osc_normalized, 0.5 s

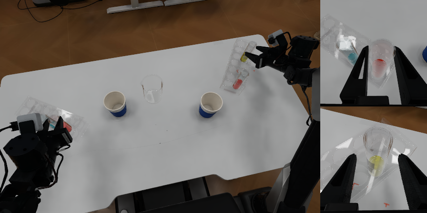R 535 -456 95, 86 28 -43, 31 -95 0, 52. L 352 277 170, 91 1 -42, 1 -100 0, 29. Camera 91 16 702, 42 -9 -90, -20 -98 0

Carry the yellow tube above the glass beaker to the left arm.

[0.058, 0.018, -0.032, 0.008, 0.005, -0.012, 0.74, 0.001, -0.001, -0.251, 0.000, 0.000, 0.000, 1.00]
